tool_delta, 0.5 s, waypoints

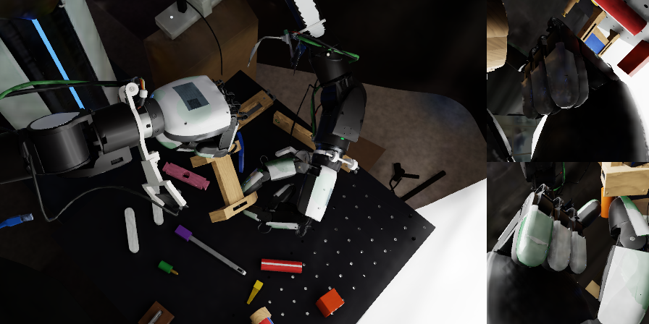R -55 695 351, 6 88 47, -91 25 -35, 10, tips 39 89 67, 39 54 72, 24 75 5, 40 72 -8, 55 70 -20. L 6 787 281, -95 -22 -24, 15 35 -93, 14, tips 17 -92 80, 18 -50 80, 14 -73 18, 31 -73 7, 48 -74 -3. Camera 913, 0 91 41, 100 0 0

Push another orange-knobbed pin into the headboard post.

R509501501500500501490t500500500i500500500 L499500500499501501486t500500500
